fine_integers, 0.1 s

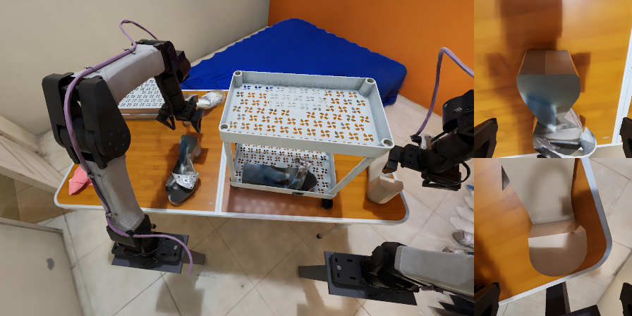R 232 -390 135, 5 -6 -100, -36 -93 4, 89. L 362 258 127, -12 -4 -99, -9 -99 5, 88. Camera -28 11 620, 50 10 -86, 11 -99 -5
23185,-39036,13503,30390,-5706,980,8860,36222,25799,12660,30866,-1430,-1903,8849

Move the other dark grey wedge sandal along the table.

23177,-39031,13484,30391,-5705,967,8960,35489,26262,11804,31320,-1328,-2744,8957
